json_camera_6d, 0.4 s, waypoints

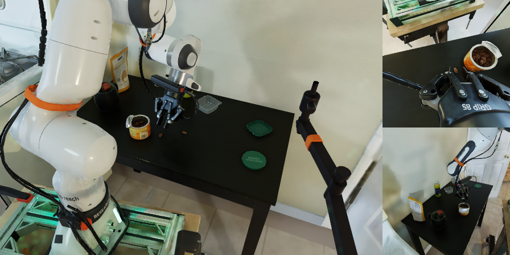R -112 -13 1121, -36 92 17, -79 -40 47, 34. Camera 792, 1 -75 -66
{"arm": {"position": [-0.112, -0.013, 1.121], "rotation": [-0.501, -0.038, -0.865, -0.786, -0.399, 0.472], "gripper": 0.034}}

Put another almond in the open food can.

{"arm": {"position": [-0.110, -0.006, 1.138], "rotation": [-0.467, -0.058, -0.882, -0.797, -0.405, 0.448], "gripper": 0.034}}
